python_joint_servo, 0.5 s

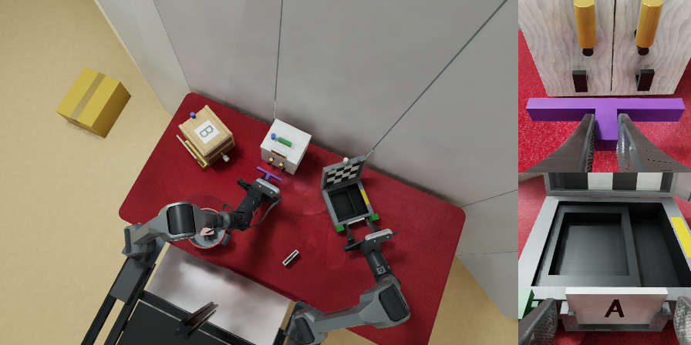R joints -38 127 -50 -87 -63 14, 385 -361 40, 69 59 -42, 67 -74 5, 73. L joints -53 125 -61 -69 -48 31, 396 16 76, 89 -5 -46, -7 -100 -2, 13. Camera 99 -110 1290, 24 13 -96, 42 -91 -1
right.servo_j([-0.662, 2.208, -0.866, -1.527, -1.095, 0.250])
right.gripper.move(0.073)
left.servo_j([-0.917, 2.182, -1.056, -1.197, -0.833, 0.546])
left.gripper.move(0.013)

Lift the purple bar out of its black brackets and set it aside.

right.servo_j([-0.715, 2.074, -0.763, -1.561, -1.117, 0.281])
right.gripper.move(0.074)
left.servo_j([-0.809, 2.009, -0.759, -0.747, -0.619, 0.346])
left.gripper.move(0.000)
